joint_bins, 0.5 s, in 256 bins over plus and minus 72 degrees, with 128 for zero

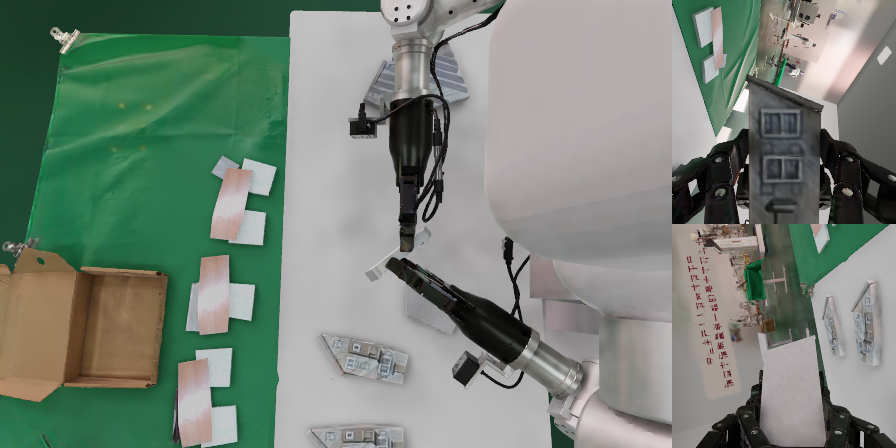R joints 26 53 -119 92 133 -70 77, 167 -2 275, -7 97 -22, -18 -23 -96, 62. L joints 31 -9 98 -94 -158 57 -24, 185 28 265, 86 -51 -5, 19 23 96, 63. Camera 279 105 990, 2 -18 -98, -100 -9 0

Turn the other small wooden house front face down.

128 128 128 128 128 128 128 99 128 128 128 128 128 128 128 207
